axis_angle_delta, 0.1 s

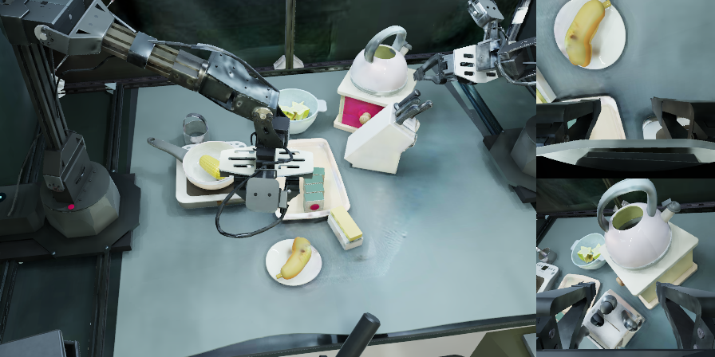R 104 -218 197, 65 50 -57, 34 -86 -37, 62. L -86 128 106, 1 1 -100, 17 99 1, 51. Camera -663 212 786, 67 -10 -73, -14 -99 0

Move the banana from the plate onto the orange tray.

right rotation: 0.21 -0.57 0.80 0.1
left position: -5.6 -3.6 -1.2; rotation: -0.06 0.04 -1.00 16.0; gripper: 5.2
